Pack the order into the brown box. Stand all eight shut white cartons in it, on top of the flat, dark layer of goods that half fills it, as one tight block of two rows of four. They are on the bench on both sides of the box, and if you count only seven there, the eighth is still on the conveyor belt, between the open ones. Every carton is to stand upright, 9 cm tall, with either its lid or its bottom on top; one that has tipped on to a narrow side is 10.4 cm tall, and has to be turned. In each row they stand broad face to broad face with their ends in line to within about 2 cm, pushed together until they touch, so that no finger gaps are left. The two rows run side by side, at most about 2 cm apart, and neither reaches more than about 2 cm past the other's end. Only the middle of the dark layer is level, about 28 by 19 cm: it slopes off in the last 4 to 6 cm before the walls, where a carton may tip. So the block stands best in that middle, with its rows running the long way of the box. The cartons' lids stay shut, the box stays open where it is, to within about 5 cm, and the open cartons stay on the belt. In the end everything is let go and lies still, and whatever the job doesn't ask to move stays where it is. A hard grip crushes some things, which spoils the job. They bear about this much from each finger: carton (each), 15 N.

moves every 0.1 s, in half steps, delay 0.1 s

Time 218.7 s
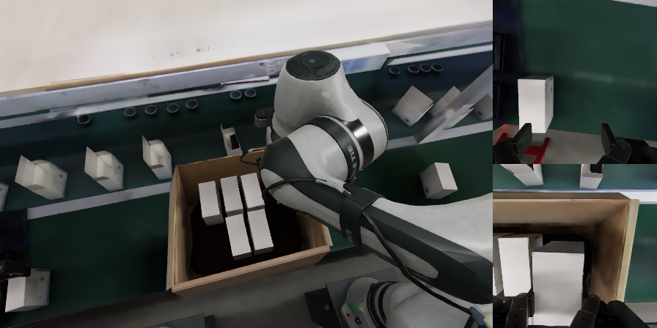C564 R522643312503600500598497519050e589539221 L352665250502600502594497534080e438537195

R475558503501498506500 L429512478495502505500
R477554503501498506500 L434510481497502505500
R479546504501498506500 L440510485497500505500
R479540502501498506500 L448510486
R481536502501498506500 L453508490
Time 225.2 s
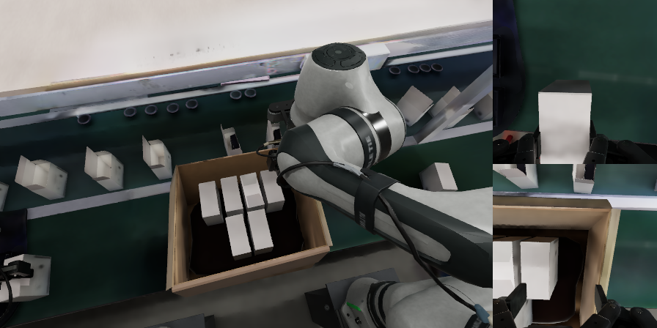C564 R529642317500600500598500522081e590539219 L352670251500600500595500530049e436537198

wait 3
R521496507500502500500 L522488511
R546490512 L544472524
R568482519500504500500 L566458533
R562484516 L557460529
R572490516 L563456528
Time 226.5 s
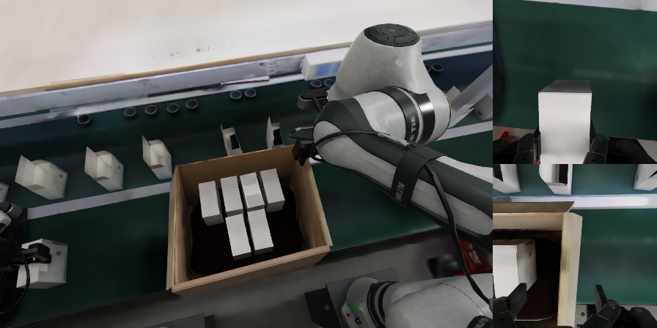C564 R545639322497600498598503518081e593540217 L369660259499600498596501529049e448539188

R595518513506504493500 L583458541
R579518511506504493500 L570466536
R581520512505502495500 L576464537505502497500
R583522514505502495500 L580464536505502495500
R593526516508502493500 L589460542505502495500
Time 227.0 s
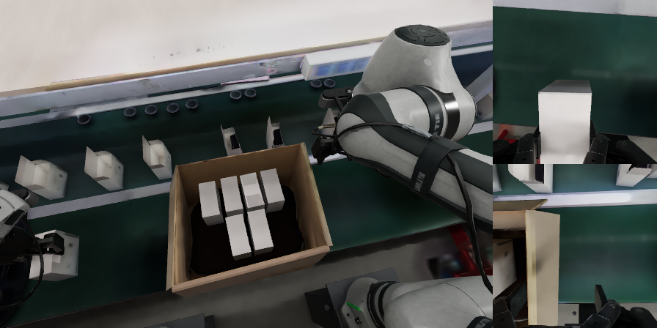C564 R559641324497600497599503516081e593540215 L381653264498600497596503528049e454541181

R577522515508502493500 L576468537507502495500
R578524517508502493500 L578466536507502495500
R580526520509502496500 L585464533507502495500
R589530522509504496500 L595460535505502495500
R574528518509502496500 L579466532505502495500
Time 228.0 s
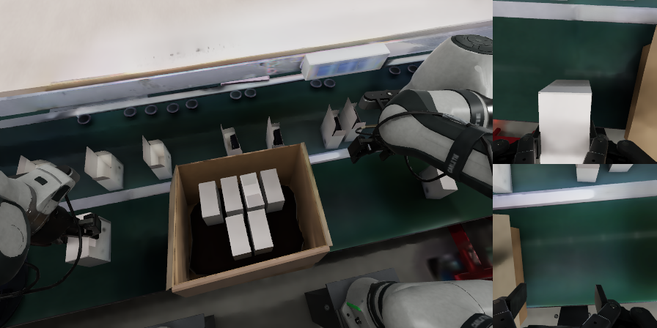C564 R583647327497600497599503511081e594540216 L406642272497600497596504526049e461547169

R578532519506502493500 L588456528506502493500
R587536521506502493500 L598454528506504493500
R572532518506502493500 L584460527506504493500
R574532516506502493500 L587458523506504493500
R578532517506502493500 L592458520504504491500
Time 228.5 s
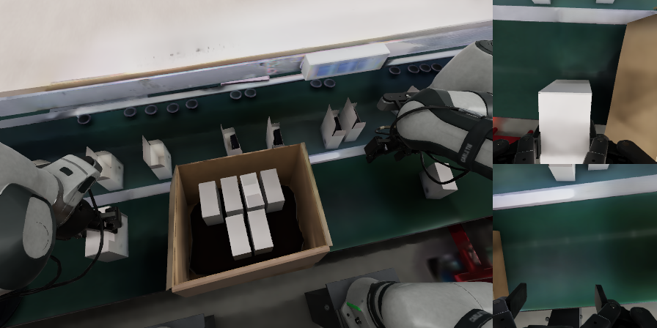C564 R595650329497600497600503508081e594539219 L419636274496600498597504526048e462550163

R588532517506502493500 L604454519504504491500
R574528516505500495500 L588460519504504491500
R576528517505500495500 L591460516504504493500
R580528518506502493500 L596460511504504491500
R590528520506502493500 L608458510504504491500
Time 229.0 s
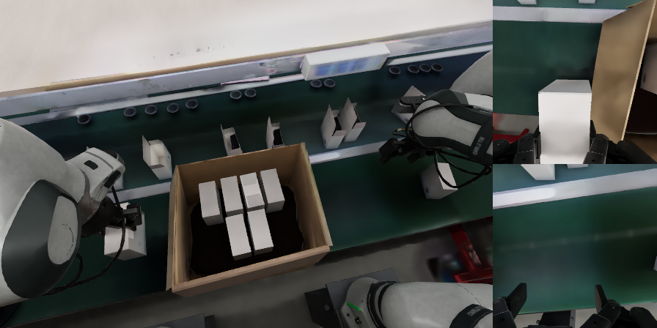C564 R607654330497600498600503506081e595538223 L432631274496600499597504525048e462553159

R576522519504502493500 L592464510504504491500
R578522519504500493500 L594464508504504493500
R581522522504500493500 L599466505502504490500
R591524522504500493500 L612464504502506490500
R578522519504500493500 L595470507502506490500
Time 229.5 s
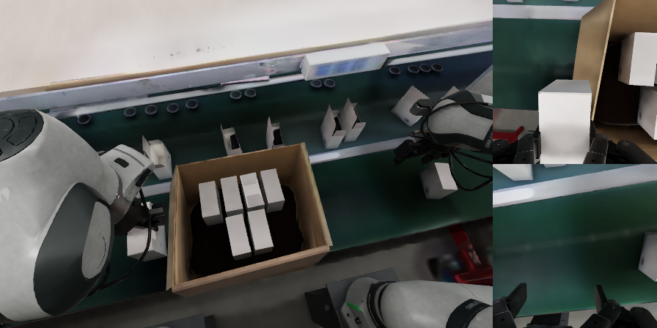C564 R620657331497600499600503504081e596538227 L446627274496600499597504525048e461556155

R580524518504502493500 L599476505502506490500
R584524518502502492500 L605484505502506490500
R592524518502502492500 L618488503500506490500
R578520519502500492500 L600490503500506490500
R582522518502500492500 L587514505500504490500
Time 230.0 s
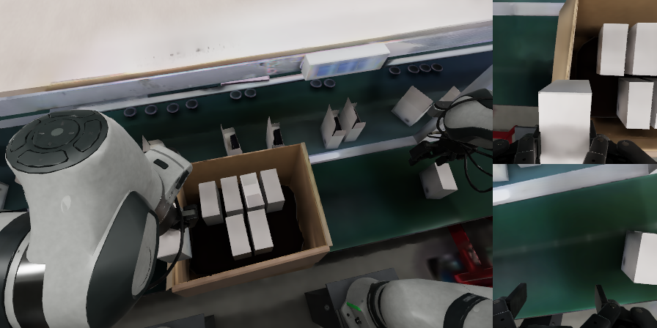C564 R634661332497600499600503501081e598537234 L462625272495600500597505523048e461557153

R586524519504500493500 L578538509500504490500
R596526519504500493500 L577560511500504490500
R601528516503502495500 L568582515503504488500
R600528518503502495500 L558594517503504488500
R594526519503502495500 L548596517503504488500
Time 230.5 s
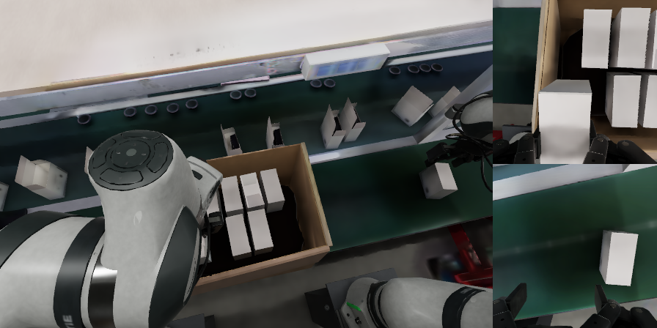C564 R648663332498600499600502499081e600538241 L470634272495600499597505523048e461557153

R575522521 L539576517503504488500
R565520520503502497500 L537564516503504488500
R557518521 L537554516505504489500
R553516518 L537550516505504489500
R548516517 L537544516505504489500
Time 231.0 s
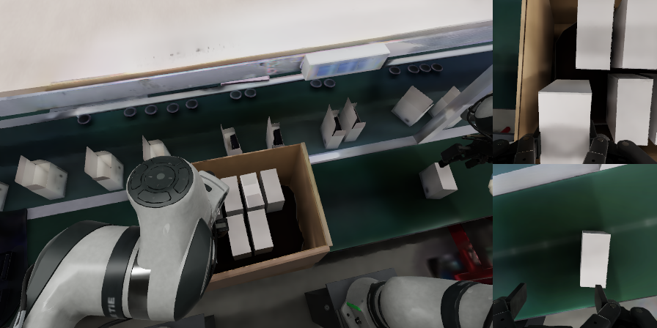C564 R659666333498600499600502497081e603539249 L471647272495600498597505523048e461555156

R542514515503502495500 L536538514505504489500
R536514514503502495500 L536530514503502488500
R532512513 L536526514503502488500
R530512513 L536524514505502489500
R530510513 L535522516505504489500
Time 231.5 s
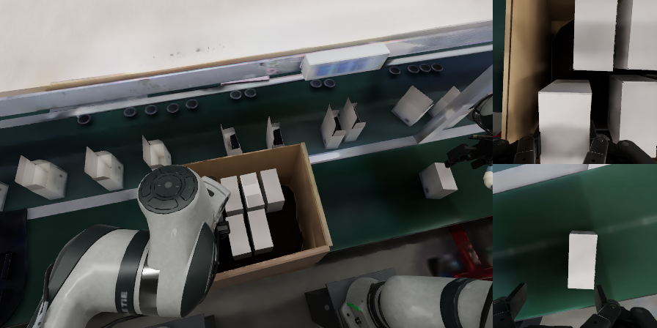C564 R665667333498600498600502496081e604540252 L471654272495600498597505523048e460553158

R530510513 L536522514504504491500
R526510514 L534518514504504491500
R522510513 L534512514505504489500
R518510512 L534508514505502489500e497492512
R514508511 L534504514505502489500e498494510
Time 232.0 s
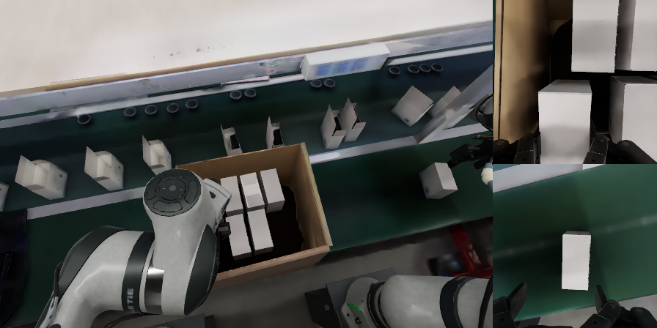C564 R667668334498600498600502496081e605540254 L472656272495600498597505523048e460552160

R514508511 L534502514505502489500
R512506511505500497500 L530502515504504491500
R510506508 L524502511504504493500
R505506507 L519502508501504494500
R501502504 L513500505
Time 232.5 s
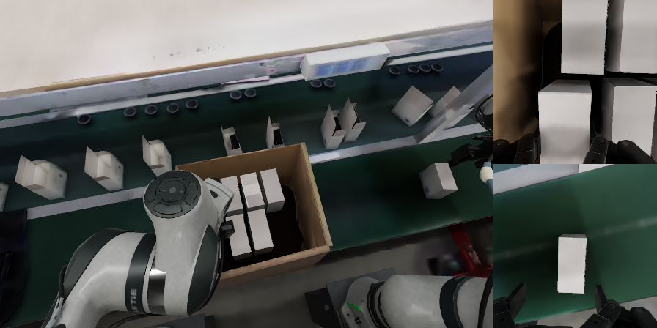C564 R669668335500600500600500496081e605540255 L475657274499600500597501523048e460552160

R499500504 L508498502
R497498503 L504498501
L502496500
L502496500
L502496502
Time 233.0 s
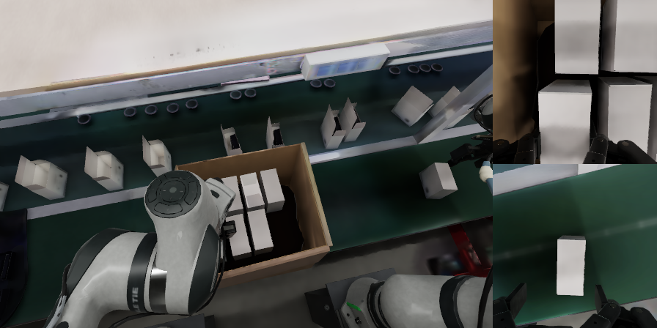C564 R669669335500600500600500496081e605540256 L476657274500600500598500522048e460551161

L502496500
hold
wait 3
R500530498 L502508502
R502560498 L505516505
R507588497500502500500 L506524510
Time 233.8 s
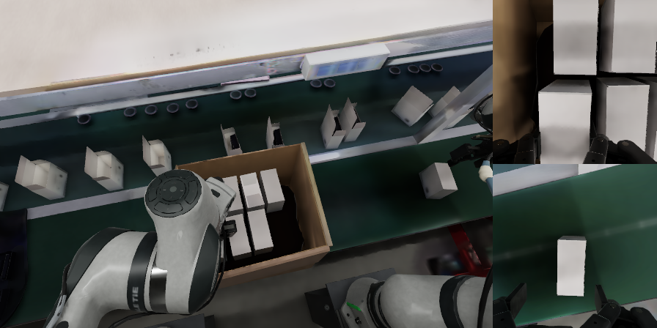C564 R669669335499600500600501496081e605541257 L476657274500600500598500521048e460551161

R505578495 L506522511
R505586495 L506526511
R505586497 L506528511
R503580497 L506526511
R503574495 L502530511
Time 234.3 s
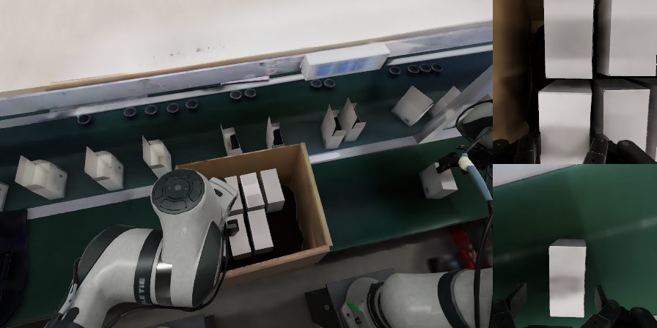C564 R670684336499600500600501495081e608544266 L478661275501600499598499521048e460549165

R503564495 L498530508
R503546497 L496530507
R503532497 L493528505
R502516498500500498469 L491522504502498502507
R502506500500500498469 L489516502502498502507
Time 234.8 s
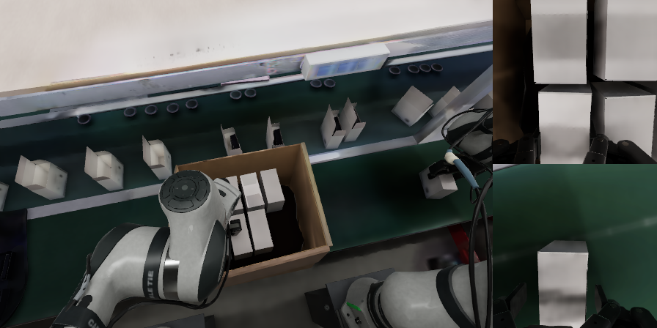C564 R670694335499600499600501494079e610548274 L479664276501600499598499520049e460547170

R502502500502500498472 L489512502503498503505e517506496
R502500502502500498482 L489510502e518508494
R502500500502500498492 L489508502
L487508501
L487506501
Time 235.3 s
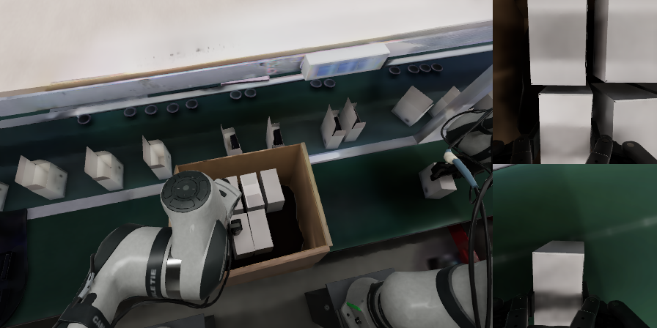C564 R670695335499600500600501494050e610549274 L479666276501600499598499521055e461547170

L488504499
R497502497 L492500500
R497502497 L494498499
R497502497
R497500497
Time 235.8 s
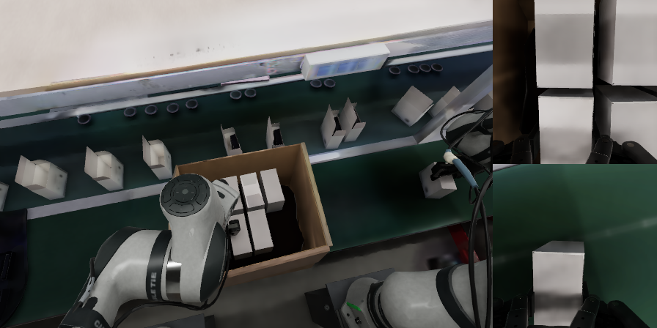C564 R671695335500600500600500494050e610548274 L478666276500600500598500521055e462547169

R498466498 L502466498
R498432500 L502434498
R479410495 L503422497
R458398487 L500420498
R441400481 L499432496
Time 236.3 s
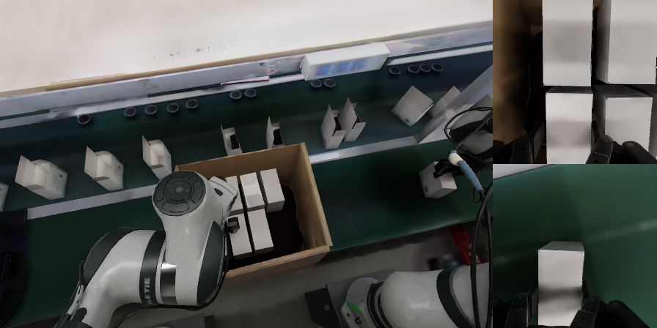C564 R670689336500600502600500496050e609546270 L478660277501600502598499522055e462550165

R444424477 L497452493495500503500
R442442475496504501500 L493460492493500503533
R447458472494504501500 L491466494493500503533
R451466473494504501500 L491468494491500502530
R457470474494504501500 L493470496491500502522
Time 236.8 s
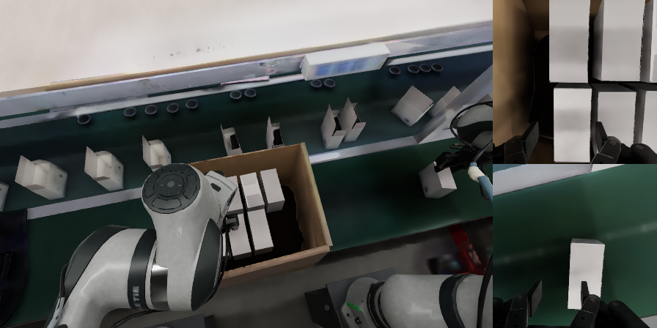C564 R662678336500600503600500496050e605541258 L477653277501600503598498522071e463553160

R462472477494504501500 L493472496493502503513
R468474479494504501500 L493474496493502503500
R472474479494504501500 L491476496493500503500
R473476482494504501500 L491476496493500503500
R473478482494506501500 L491476496493500505500
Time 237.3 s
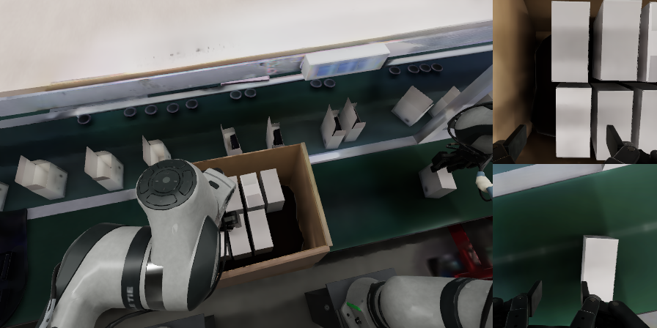C564 R657675334500600502600500497050e603540253 L477651277501600503598498522089e462553160

R473478484494506499500 L491476496493500505500
R479480483494504499500 L493478496493500503500
R483484484494504499500 L493482496493500503500
R487486485494504501500 L493484496491500502500
R491488486494504501500 L493486494491500502500
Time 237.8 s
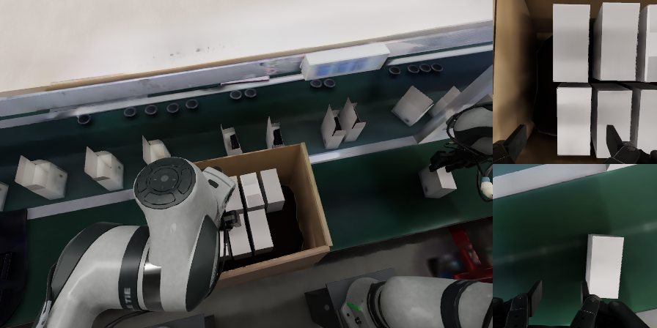C564 R654673334500600503600500496050e602539250 L477650277501600504598498522089e463553159

R491490486494504501500 L493486494491500502500e504494511
R493490486494504499500 L496488499493500503500e504494511
R494490490494504499500 L498492502
R497492493
R499494496
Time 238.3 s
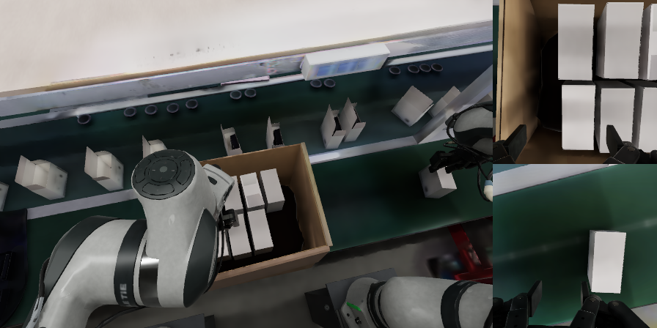C564 R653672333500600500600500495050e602539249 L475647277500600501598500522089e463553160

R503498497 L502504498
L502504498
hold
hold
hold
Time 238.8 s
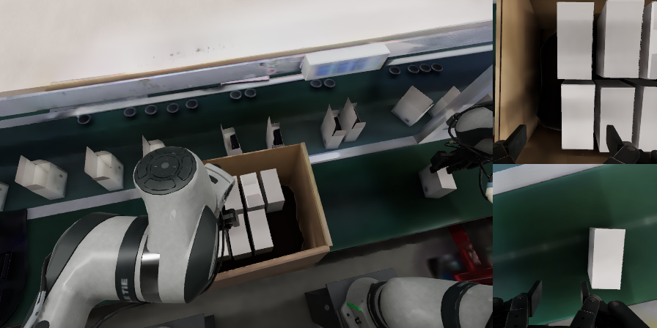C564 R653672332500600500600500494050e602539248 L476648277500600499598500521089e463552161

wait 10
R517510506500500500531
R535516510500500500531
R550522513502500500528
R563526520502498500518
R568528527504498501509
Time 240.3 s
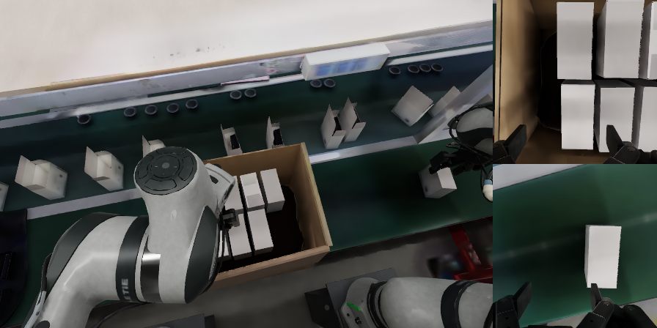C564 R657674331500600498600500493081e603539252 L476648277500600499598501521089e463552161

R571530530
R569548530
R567568529
R556566527
R542574524
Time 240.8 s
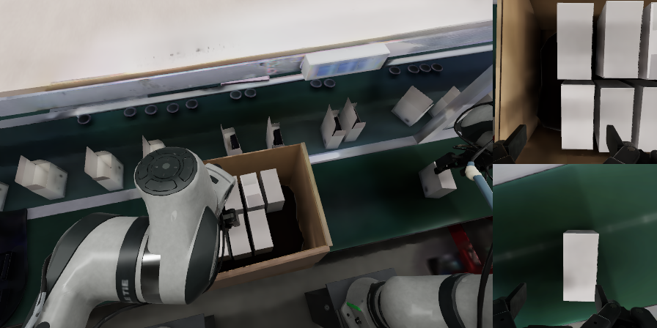C564 R666680333499600498600501493081e606542261 L476648277499600500598501521089e463553160

R528576521
R518566520
R514556519
R514538519506498499500
R514524519506498499500
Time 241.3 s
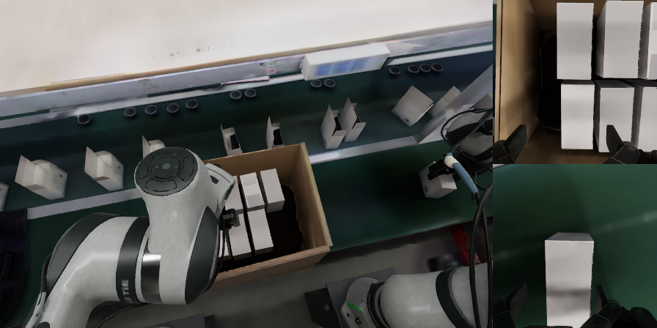C564 R668693333500600497600500493081e608547272 L476648277499600500598501521089e463553160

R515512518506498499469
R513504517508498500469
R513502517508498500472
R511502517508498500482
R511502517508498500492
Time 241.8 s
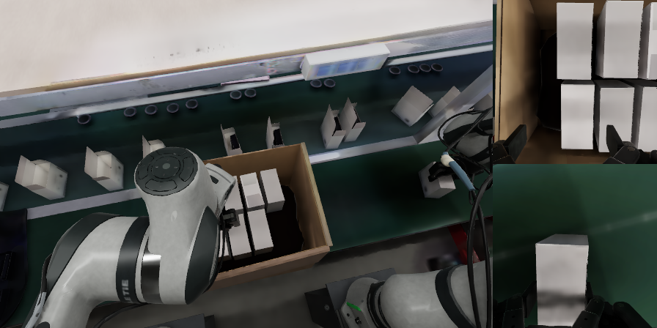C564 R669694334500600497600500493054e609548274 L476648277499600500598501521089e463553160

R508502512
R507502508
R503502505
hold
hold
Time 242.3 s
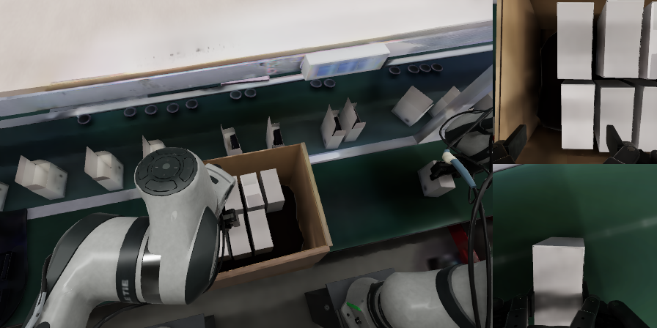C564 R670695336500600500600500494050e609548274 L476648276499600500598501521089e463553160

hold
hold
R500466500
R500434500
R471400494
R439376480
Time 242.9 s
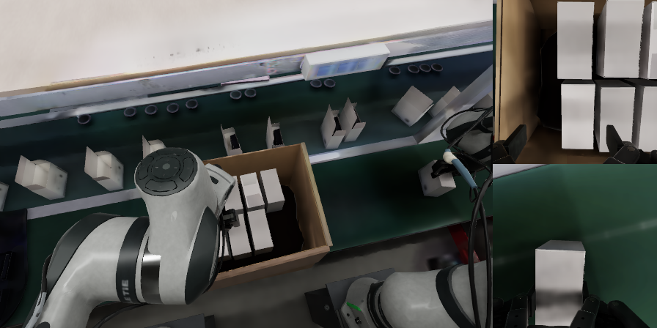C564 R671691338501600501600499495050e608547270 L476648276499600500598501521089e463553160

R396374471
R365384460497504503500
R387422457497504503500
R424454457497504503500
R458480460495506503500
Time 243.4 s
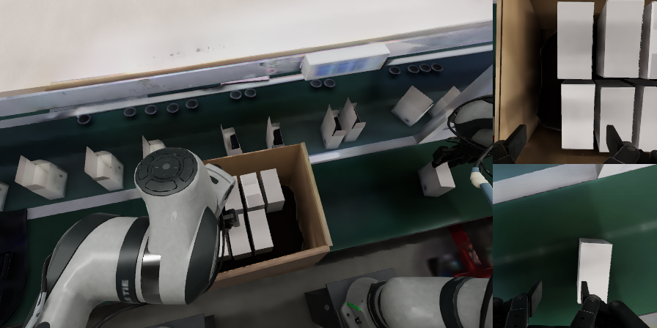C564 R656672338500600502600500496050e603540255 L476648276499600500598501521089e463553160

R477494464494506501500
R484500470494504501500
R488500473494504501500
R488496479
R491494486
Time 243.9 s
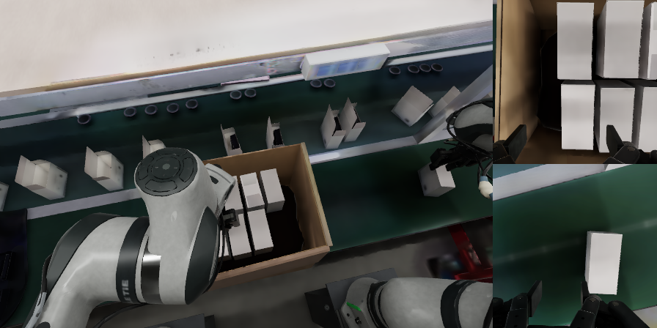C564 R654673334500600500600500494050e602539251 L476648277499600500598501521089e463553160

R495492493
R497496497
hold
hold
R502502502
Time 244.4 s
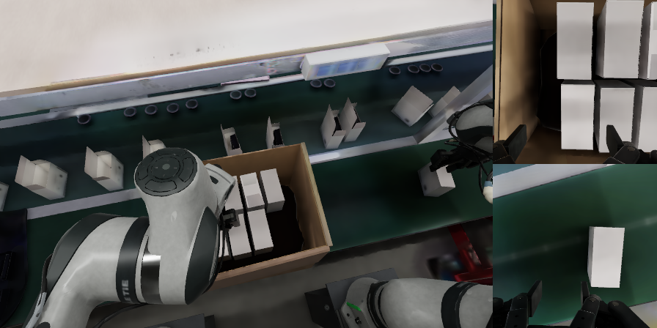C564 R653671333499600500600501493050e602539248 L476648277500600500598500522089e463553160

R503502503
R503502503
R503502503
R503502503
R503502503
R503502503
R503502503
R503502503
R503502503
R503502503
R503502503
R503500505
R503500505
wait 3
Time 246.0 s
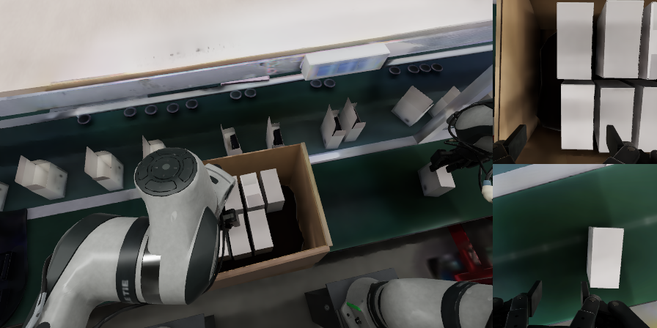C564 R653672333500600500600500493050e602539249 L476648277500600500598500522089e463553160

hold
hold
R516506503500500500531
R531514509500500500531
R546522512500500500528
R554528516502500500519
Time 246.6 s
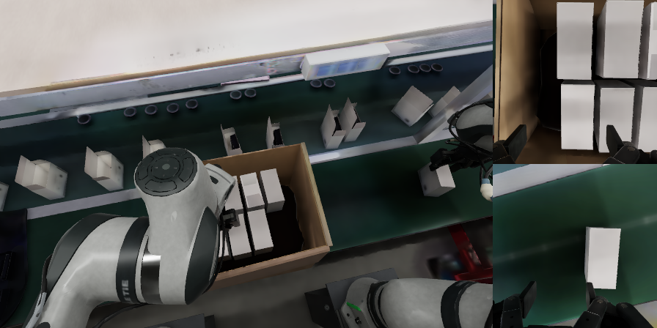C564 R655672333500600499600500493066e603539251 L476648277500600500598500522089e463553160

R560532517502500500509
R562532518
R560550517
R555562518
R548568515
